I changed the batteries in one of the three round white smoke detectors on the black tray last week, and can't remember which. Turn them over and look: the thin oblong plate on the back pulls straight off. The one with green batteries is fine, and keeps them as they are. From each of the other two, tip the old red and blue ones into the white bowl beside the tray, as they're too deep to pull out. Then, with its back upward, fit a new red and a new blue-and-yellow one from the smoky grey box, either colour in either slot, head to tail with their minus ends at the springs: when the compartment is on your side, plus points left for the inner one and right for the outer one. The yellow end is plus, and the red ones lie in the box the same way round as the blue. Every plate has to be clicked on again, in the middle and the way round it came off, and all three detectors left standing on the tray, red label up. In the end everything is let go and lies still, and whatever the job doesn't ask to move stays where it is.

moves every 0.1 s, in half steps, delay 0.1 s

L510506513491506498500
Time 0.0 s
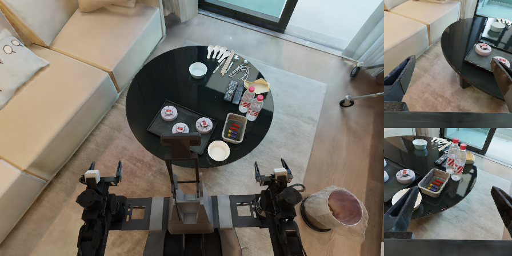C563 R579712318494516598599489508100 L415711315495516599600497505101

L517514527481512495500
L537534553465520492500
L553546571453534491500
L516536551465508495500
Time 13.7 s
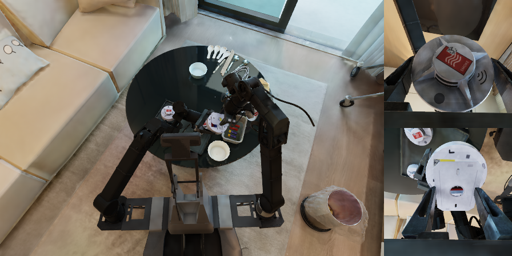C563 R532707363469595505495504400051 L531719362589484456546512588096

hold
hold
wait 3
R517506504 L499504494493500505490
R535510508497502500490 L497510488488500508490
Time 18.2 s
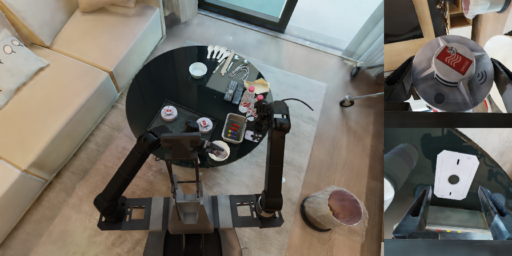C563 R587776379500600502497502400064 L536757344593518467485598510096

R478450485508414496500 L502492497450498521490
R476460486507412498500 L501496498450498521490
R473466489505414497500 L503498500450498521490
R470472496505414497500 L503504502448496523490
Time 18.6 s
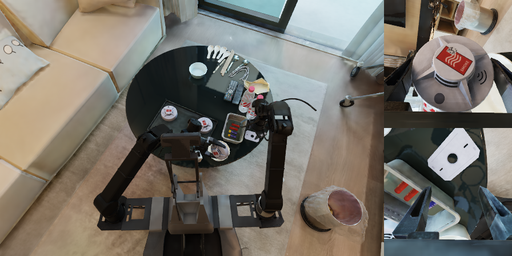C563 R582768376500600506558505418064 L537756344591520462469591474096

R469478501504412495500 L505508504450494524490
R467484507501412496500 L505512504456492526490
R466488511498414496500 L505516504458492527490
R465490518498414496500 L505510504471494523490
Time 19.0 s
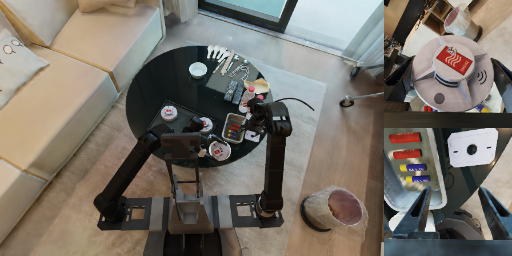C563 R576765377498600507596504471064 L538757344589523460456570443096

R467494522497412498500 L505506504483496517490
R468498523497412498500 L503502500491498508490
R469500526497414498500
R468500528497414498500
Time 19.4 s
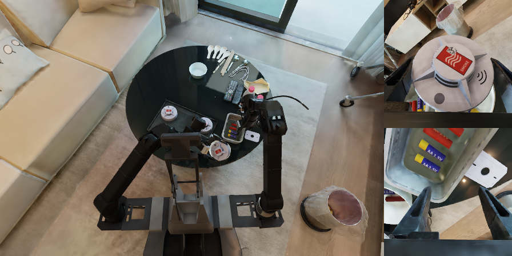C563 R570764381497600503594502535064 L539758345588527460453563438096

R469500529497414498500
R470502527498414496500
R469504526498414496500
R473514522498430499500
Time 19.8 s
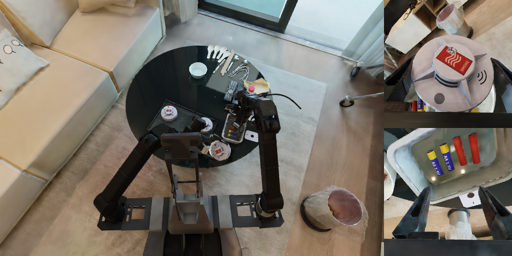C563 R564765386499600500553501585064 L539758345588527460453563438096

R479524517500446500500
R489528507498470499500
R496526502498488499500
R499514504
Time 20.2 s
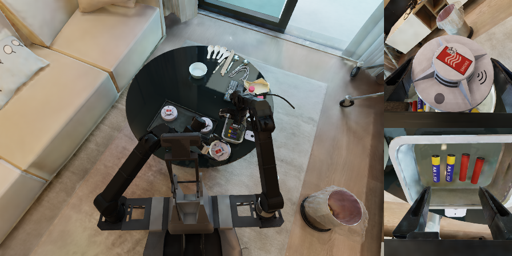C563 R561770388499600499531501595064 L539758345588527460453563438096

R500504503
hold
hold
hold
R500498503502500501460
